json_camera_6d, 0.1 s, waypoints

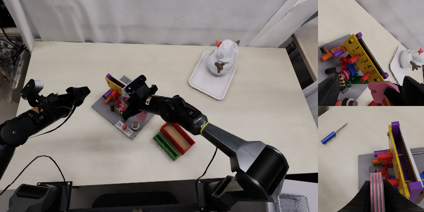R -111 -26 705, -67 -14 73, 63 -62 46, 12. L -250 -31 614, 35 -42 83, 76 -39 -52, 70. Camera 859, 11 -41 -91
{"right": {"position": [-0.111, -0.026, 0.705], "rotation": [-0.392, -0.771, -0.503, 0.632, -0.622, 0.461], "gripper": 0.012}, "left": {"position": [-0.250, -0.031, 0.614], "rotation": [-0.545, -0.818, -0.185, 0.760, -0.388, -0.521], "gripper": 0.070}}

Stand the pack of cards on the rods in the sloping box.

{"right": {"position": [-0.139, -0.065, 0.690], "rotation": [-0.428, -0.754, -0.498, 0.604, -0.648, 0.463], "gripper": 0.000}, "left": {"position": [-0.251, -0.031, 0.614], "rotation": [-0.549, -0.814, -0.191, 0.759, -0.389, -0.523], "gripper": 0.070}}
